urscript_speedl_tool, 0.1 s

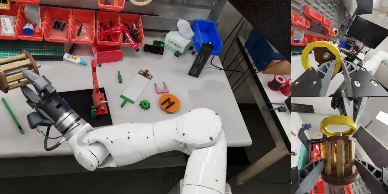R -241 591 468, -78 -33 54, 33 -94 -10, 70. L -304 552 385, 73 18 66, 66 -46 -60, 14. Camera 858, 15 79 60, 98 -18 0

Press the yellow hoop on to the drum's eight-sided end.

speedl(in_tool([0.000, 0.000, 0.000, 0.00, 0.00, 0.00]), a=5) # right
rq_move(165) # right
speedl(in_tool([0.005, 0.000, 0.025, 0.00, 0.00, 0.00]), a=5) # left
rq_move(255) # left
